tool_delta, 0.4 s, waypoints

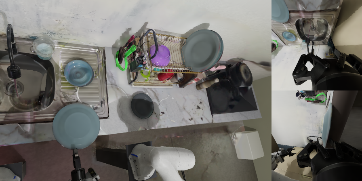R 172 1087 -28, -24 -14 96, 2 99 15, 51. L -264 704 163, -7 87 48, -99 -1 -13, 87. Camera 1100, 43 85 29, 89 -45 0

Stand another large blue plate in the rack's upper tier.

R508507525500501503497
